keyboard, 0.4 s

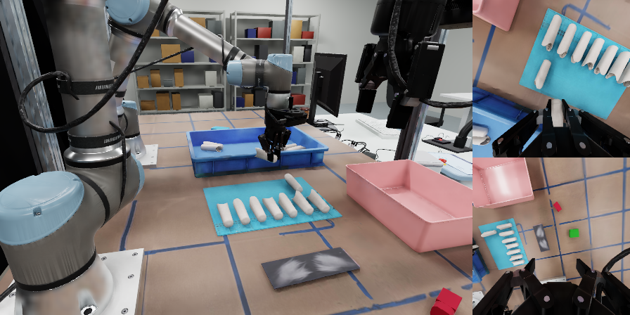R 204 98 384, -7 100 0, 1 0 -100, 87. L 129 344 853, -1 100 0, -78 -1 -62, 25. Camera 448, 0 37 93, 100 -1 0

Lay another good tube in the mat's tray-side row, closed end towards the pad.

L> d14 f22 s35 e12 x25
